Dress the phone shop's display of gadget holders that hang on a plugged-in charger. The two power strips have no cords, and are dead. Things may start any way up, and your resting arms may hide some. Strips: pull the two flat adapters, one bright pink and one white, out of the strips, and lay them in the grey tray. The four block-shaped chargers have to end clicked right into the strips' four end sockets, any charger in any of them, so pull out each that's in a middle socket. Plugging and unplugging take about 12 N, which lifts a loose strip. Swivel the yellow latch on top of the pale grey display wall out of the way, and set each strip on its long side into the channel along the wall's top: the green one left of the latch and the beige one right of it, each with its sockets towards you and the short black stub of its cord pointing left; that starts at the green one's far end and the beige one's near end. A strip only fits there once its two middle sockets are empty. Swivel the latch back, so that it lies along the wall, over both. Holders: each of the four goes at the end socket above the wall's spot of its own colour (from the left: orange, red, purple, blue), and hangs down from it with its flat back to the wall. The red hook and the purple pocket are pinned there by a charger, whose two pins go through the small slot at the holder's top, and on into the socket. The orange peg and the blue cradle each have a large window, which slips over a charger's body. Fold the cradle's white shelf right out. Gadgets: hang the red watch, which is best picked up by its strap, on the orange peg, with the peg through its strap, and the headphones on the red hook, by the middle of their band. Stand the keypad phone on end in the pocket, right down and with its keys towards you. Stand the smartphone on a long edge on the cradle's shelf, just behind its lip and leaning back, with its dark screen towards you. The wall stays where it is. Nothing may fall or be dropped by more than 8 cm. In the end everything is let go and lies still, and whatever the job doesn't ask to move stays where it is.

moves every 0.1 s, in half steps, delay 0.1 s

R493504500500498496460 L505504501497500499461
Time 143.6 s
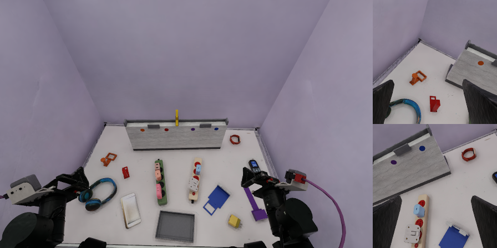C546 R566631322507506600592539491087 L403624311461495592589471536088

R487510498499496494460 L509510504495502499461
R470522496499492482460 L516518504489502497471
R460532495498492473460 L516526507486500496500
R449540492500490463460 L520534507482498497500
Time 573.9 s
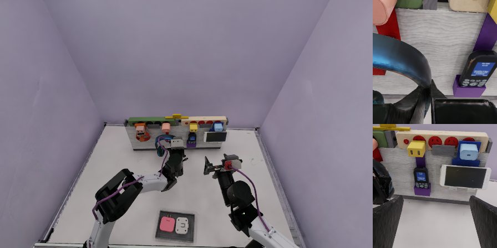C546 R533645347480486597598500520083 L490674386494496600600495505004

R503492501
R503492501
R503494501
R502496499
R503496501
R503496501
R502496499
R502496499
R502496499
R502496499
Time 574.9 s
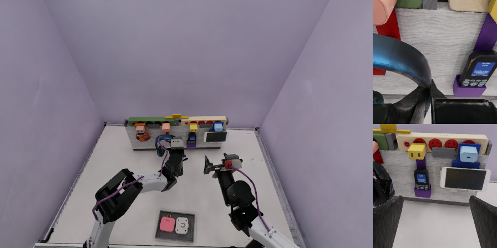C546 R533644347480486597598500520083 L490674386494496600600495505004

hold
hold
hold
hold
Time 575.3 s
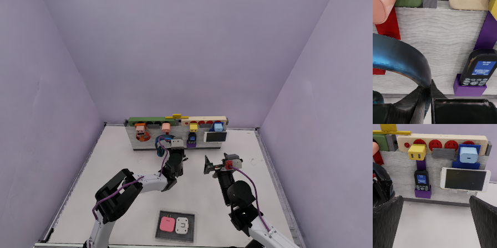C546 R533644347480485597598500520083 L490675386494497600600496506004

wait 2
L501500502
L499500503
L500502504503498501497
L501502506
L501502506
L502500508
L501498509
L501498509
L501500509
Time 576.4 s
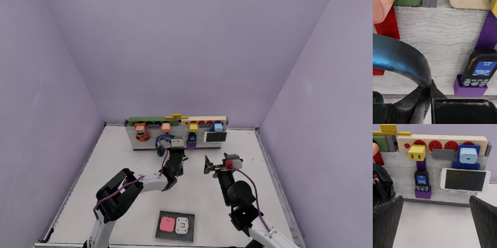C546 R533644347480485597598500520083 L490675387494497600600495506004

L501502509504500502497
L502502508
L502500508
L502498508
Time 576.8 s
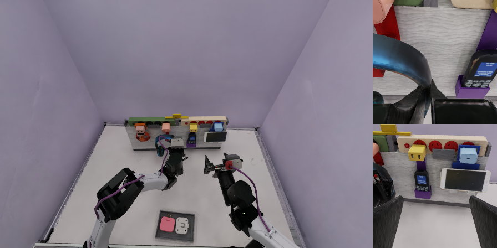C546 R533644347480485597598500520083 L489676387494497600600496506004

L503496510
L503494510
L504502507504500502497
L506508506
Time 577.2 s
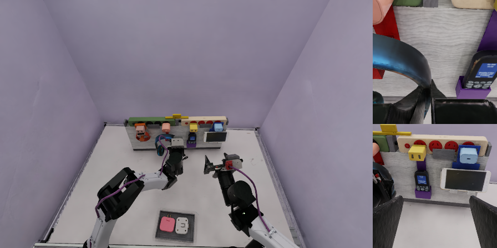C546 R533644347480485597598500520083 L489676388494497600600497506004

L505514504502500503497
L505510504
L504510502
L504508502501500502497
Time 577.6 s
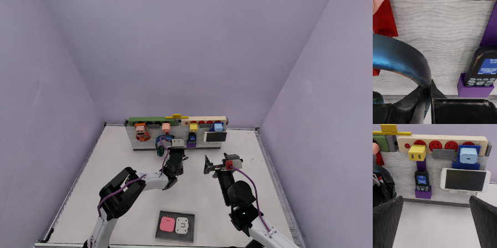C546 R533644347480485597598500520083 L489678389494497600600499506004

L504510502
L504508507
L504506511
L503504517
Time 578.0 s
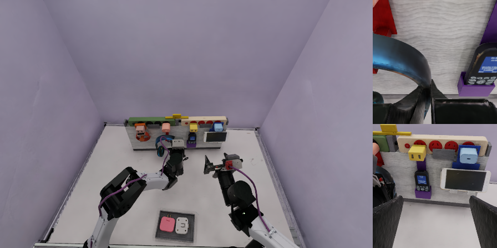C546 R533644347480485597598500520083 L489679389494497600600499506004

L500504521
L500506521
L500508521
L502510520
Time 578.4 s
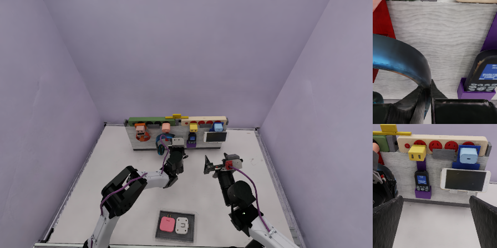C546 R533644347480485597598500520083 L489679391493496600600498507004

L503510517
L503510517
L503510517
L503510512
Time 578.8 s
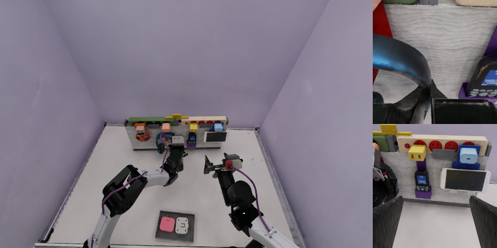C546 R533644347480485597598500520083 L489679394493496600600498507004

L504510507
L504516502
L504522502498502504497
L504520502
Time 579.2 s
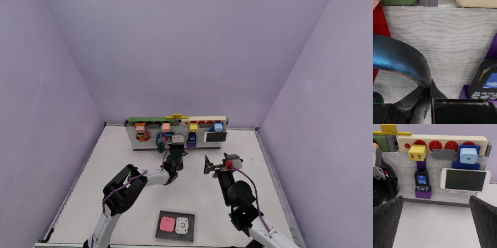C546 R533644347480485597598500520083 L489679395493497600600498507004

L504522502
L504522502498500504497
L503520501
L501516502
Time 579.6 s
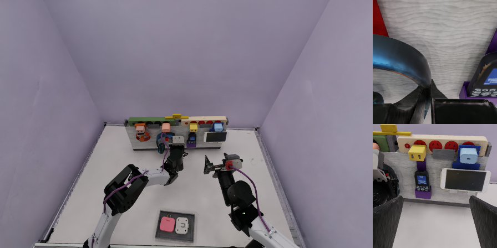C546 R533644347480485597598500520083 L489681395494498600600499506004

L501510502
L501506502
L503506501
L501506502
L501506502
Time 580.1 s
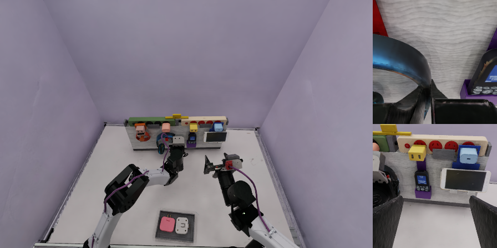C546 R533644347480485597598500520083 L489682395494498600600500506004

hold
hold
hold
hold
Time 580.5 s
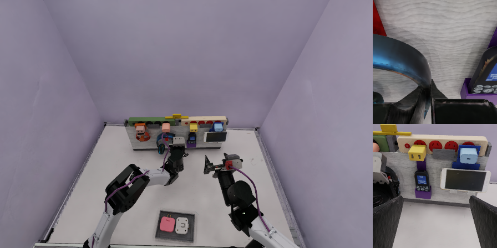C546 R533644347480485597598500520083 L489683395494498600600501506004

hold
L500498500500500500540
L500498500500500500540
L500498500502500499535
L499504498
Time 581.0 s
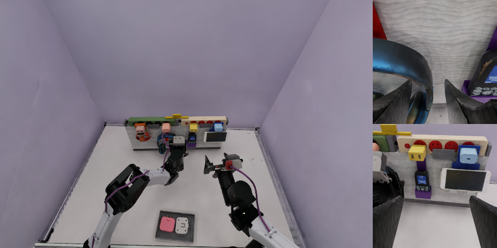C546 R533644347480485597598500520083 L490682396494497600600500506042

L500508496
L499510494
L499512494
L499512491
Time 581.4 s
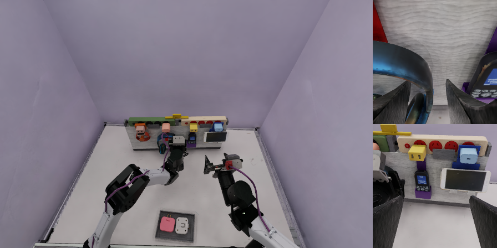C546 R533644347480485597598500520083 L490681396494496600600499506044

L498512489
L500512488
L499514487
L499514487
L498516476
L498516464
L493512440
L491496417
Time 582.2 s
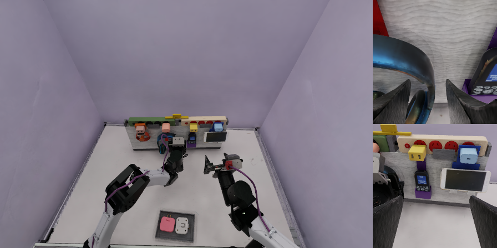C546 R533644347480485597598500520083 L489683394494497600600500506044

L480468405502502499500
L469432407509502495500
L463418420511500491500
L444408419511500491500
